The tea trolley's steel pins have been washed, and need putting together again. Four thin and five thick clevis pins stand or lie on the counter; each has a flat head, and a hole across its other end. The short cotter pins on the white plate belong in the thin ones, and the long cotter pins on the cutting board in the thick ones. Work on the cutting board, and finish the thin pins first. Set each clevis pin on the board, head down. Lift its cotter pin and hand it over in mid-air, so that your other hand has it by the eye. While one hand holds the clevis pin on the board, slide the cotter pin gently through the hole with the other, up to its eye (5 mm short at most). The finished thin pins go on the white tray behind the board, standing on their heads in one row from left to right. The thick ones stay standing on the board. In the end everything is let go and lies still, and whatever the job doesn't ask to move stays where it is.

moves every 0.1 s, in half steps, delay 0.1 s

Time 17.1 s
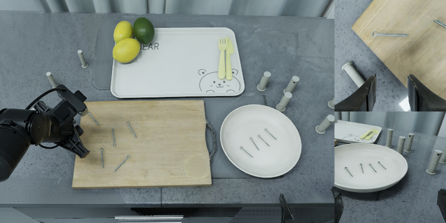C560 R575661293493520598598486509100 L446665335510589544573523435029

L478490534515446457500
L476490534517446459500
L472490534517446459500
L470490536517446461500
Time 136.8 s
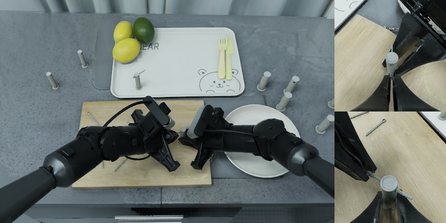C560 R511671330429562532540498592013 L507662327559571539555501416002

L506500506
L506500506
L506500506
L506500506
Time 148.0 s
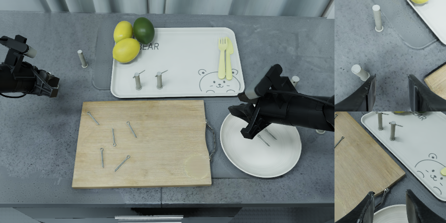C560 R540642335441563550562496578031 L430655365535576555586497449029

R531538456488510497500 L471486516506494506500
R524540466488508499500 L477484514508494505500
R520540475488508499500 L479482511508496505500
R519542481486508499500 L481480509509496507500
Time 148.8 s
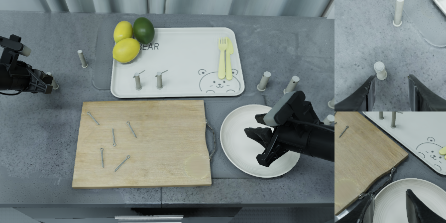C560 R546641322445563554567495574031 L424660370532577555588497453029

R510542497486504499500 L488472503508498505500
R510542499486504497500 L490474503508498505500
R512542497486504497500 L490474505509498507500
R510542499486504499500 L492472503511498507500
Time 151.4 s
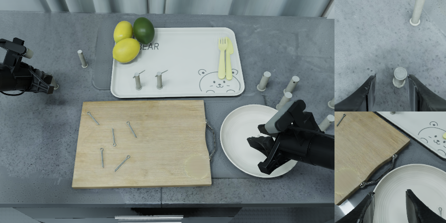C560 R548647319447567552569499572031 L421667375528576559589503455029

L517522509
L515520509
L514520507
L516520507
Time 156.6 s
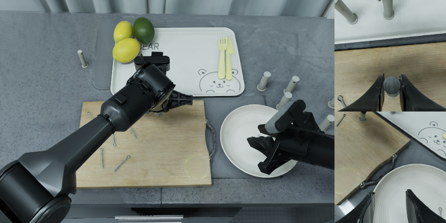C560 R548647319447567552569499572031 L498662348502591541600501494012

L529480482526482506490
L531482478528482504490
L534482474532480504490
L538484467534482504490
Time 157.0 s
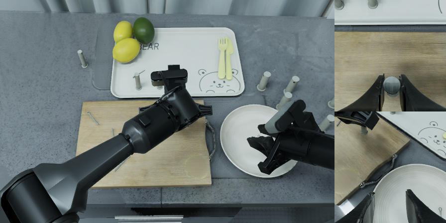C560 R548647319447567552569499572031 L507661341499588548600500503012

L532484474534484504490
L515486487530486504490
L504494496526488506490
L494498500525488508490
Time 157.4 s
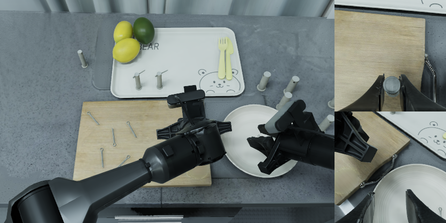C560 R548647319447567552569499572031 L515662332497583556599496510012

L490498505523492511490
L485500511521494511490
L483498519519496511490
L481494523519498511490
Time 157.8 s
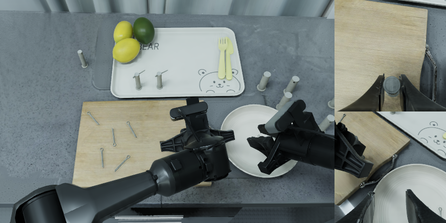C560 R548647319447567552569499572031 L516665329495581558599496515012

L486492527519500511490
L488494527519502511490
L488492527517502511490
L488494527517502511490
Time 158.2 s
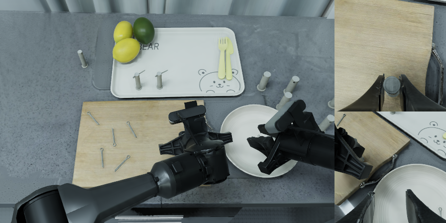C560 R548647319447567552569499572031 L515667329493581558599496517012

L488498527517502511490
L488498527517502511490
L488496525517502511490
L487496523515502513490
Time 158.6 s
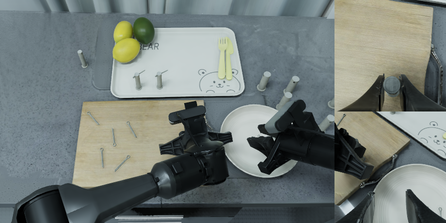C560 R548647319447567552569499572031 L515667329494580559598495517012

L485496523515502513490
L485496523513502513490
L485496523513502513490
L487496521513502511490
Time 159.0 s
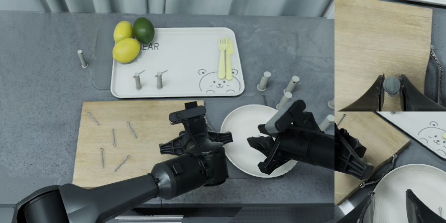C560 R548647319447567552569499572031 L516667330494579561599496516012

L489496517511502509490
L491496515509502507490
L493496511506500506490
L495496508
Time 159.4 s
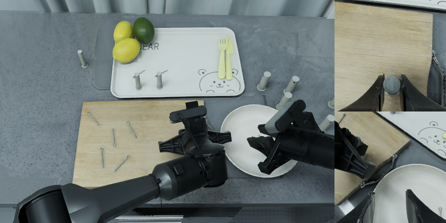C560 R548647319447567552569499572031 L515667331492577563599498515012

L494496506
L496496504
L496496502
L496498502
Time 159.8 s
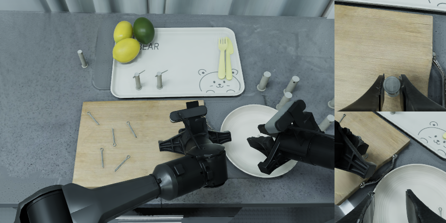C560 R548647319447567552569499572031 L515667332492576564599498514012

L496498502
L496498500
hold
L498498500500500500520
L498498500500500500520
L500498500500500500515
L502496500
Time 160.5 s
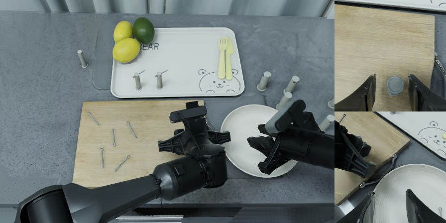C560 R548647319447567552569499572031 L514668332491576564599499515030

L502496500
L502496500
R502502504494500496500 L505474482504502494500
R504504506487500491500 L508450463509502489500
R502502506485498491500 L507448461509500489500
R504512506481498489500 L509438455511500487500
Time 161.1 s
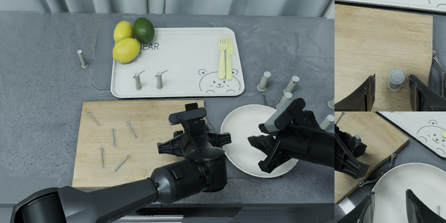C560 R549647320449569550570499572031 L515664329493575566599497515031

R506518506481498489500 L509436451511500487500
R506518506483500489500 L507446459509502489500
R509520507483502487500 L483468479496510500500
R513524507481502485500 L456490499481518511500
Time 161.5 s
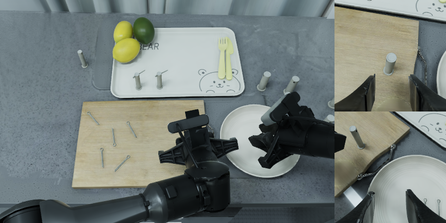C560 R550649321452576544569502572031 L516656322497572569598490514031

R517528509479502483488 L436506504469526518500
R519530511477502481488 L428514507465530518500
R521530511479504479493 L430520503465534514500
R523532511478506477500 L432520498465538510500
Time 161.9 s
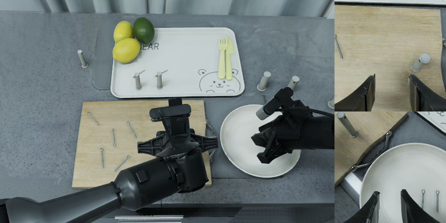C560 R552653322459584536571505571021 L504656323496582557600502505031

R525532510480506477500 L437520492466542504500
R527530512480506477500 L441518490466544498500
R531530512482506475500 L447512485471546490500
R533528512482506475500 L453510483475548484500
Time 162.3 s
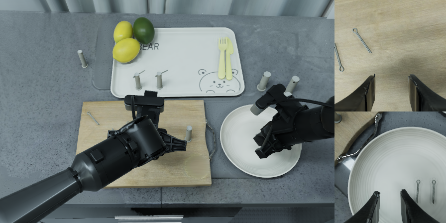C560 R555658324469591527573505568020 L489658322500592540598507484031

R533528510484506473500 L461502483482548477500
R533526510486508473500 L469498484488548471500
R533524510488506475500 L475490488500546466500
R533522510488506475500 L482484493507544461500
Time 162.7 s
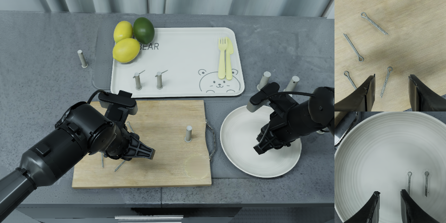C560 R558663326480596520577503564020 L477658319515595527592497460031

R531518508490504477500 L488478501517540461500
R528516504493504478500 L492472507525536458500
R528514504493504480500 L495466514534528462500
R526512502495504480500 L495462522540522463500
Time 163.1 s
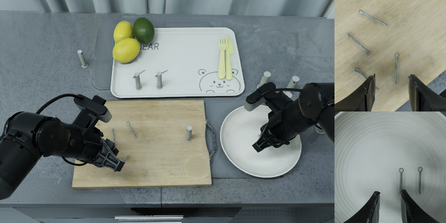C560 R561667327488598515579501562020 L470655316534590527578489439031

R522506503497502484500 L506470526530512470500
R522504501497500484500 L506470530528506472500
R522502501499498486500 L504470532528502474500
R520502499499498486500 L502470532528500476500
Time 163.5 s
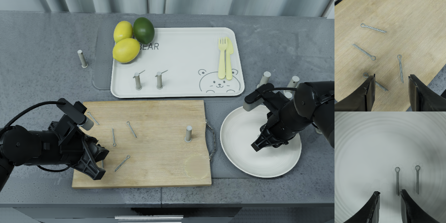C560 R562669328491599512580500560020 L466652316545582535570492429031

R520500499499498486500 L504472534525498478500
R520502499497498486500 L506474534521496479500
R520502497497498486500 L506474534521494479500
R518500497499498488500 L510476533517492479500
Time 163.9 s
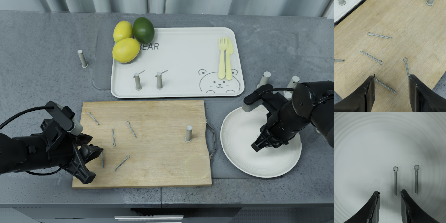C560 R563670328493599511580499560020 L463650316549576542566499425031

R518500497499498488500 L508476534515492481500
R518502497499498488500 L504476534515490481500
R518502497499498488500 L506478534513490479500
R518500497499498488500 L510480531511490479500
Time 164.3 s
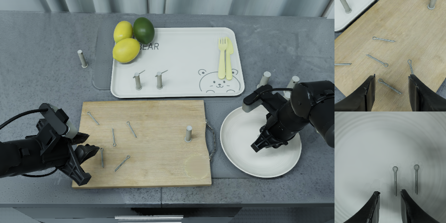C560 R563671328494599510580499559020 L462649317551572547565504424031

R518498497499498490500 L514482531507490480500
R518498497499498490500 L514484531505488482500
R514498497499498492500 L514484531503488482500
R510498495500498494500 L514484531503488480500
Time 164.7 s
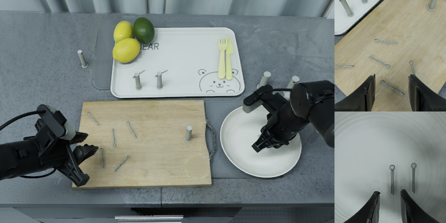C560 R564671328496599511580497560020 L462648317551571549564506424031

R506498498 L514488525501490482500
R502498498 L515490519499494484500
L511492511499496488500
L508494505499498492500
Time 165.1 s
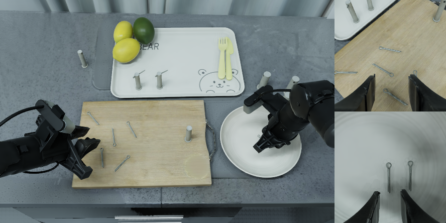C560 R565671328498599511580495560020 L463647320553567552568503427031

L504494502
hold
hold
hold
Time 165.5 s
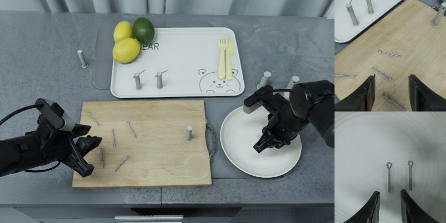C560 R565671328498599510579495560020 L464647321554566552569501427031

R498504502498500500493
R496510504494502498493
R496514504490502499500
R497518508488502499500
R497518508488500499500
